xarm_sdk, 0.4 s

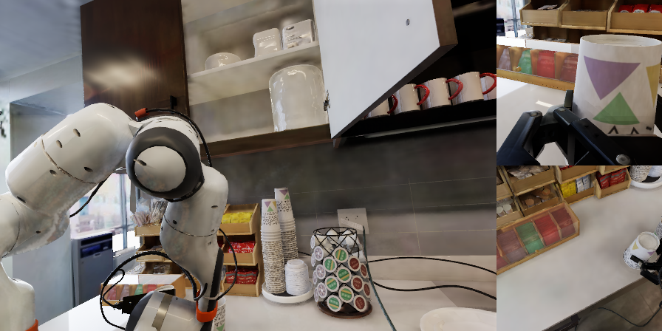R 387 188 103, 59 80 -4, 81 -59 0, 73. Camera 12 -614 469, 71 69 8, 70 -71 -10
arm.set_servo_cartesian([387.4, 187.9, 102.8, -175.1, -87.5, 48.7])
arm.set_gripper_position(709)

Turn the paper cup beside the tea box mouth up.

arm.set_servo_cartesian([389.9, 189.7, 102.0, -101.4, -79.2, -25.2])
arm.set_gripper_position(701)
